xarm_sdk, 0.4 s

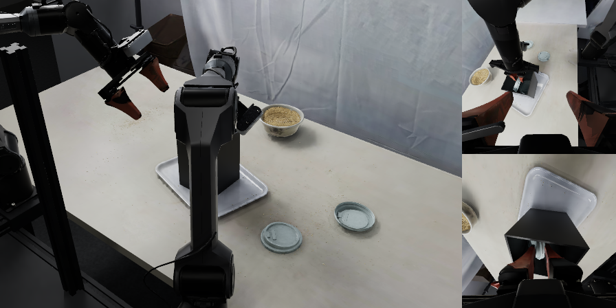R 346 -23 133, 12 24 -96, -98 -11 -15, 18. L 224 51 267, 22 -66 -72, -97 -21 -10, 99. Camera -454 -725 834, 63 52 -57, 63 -78 -1
right.set_servo_cartesian([345.7, -23.5, 133.3, -171.2, 12.8, -81.7])
right.set_gripper_position(153)
left.set_servo_cartesian([224.4, 50.9, 266.9, -172.2, -43.1, -83.0])
left.set_gripper_position(839)

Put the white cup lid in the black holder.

right.set_servo_cartesian([347.4, -21.4, 119.6, -170.7, 12.5, -81.7])
right.set_gripper_position(327)
left.set_servo_cartesian([224.7, 50.7, 266.6, -172.2, -43.1, -83.0])
left.set_gripper_position(850)
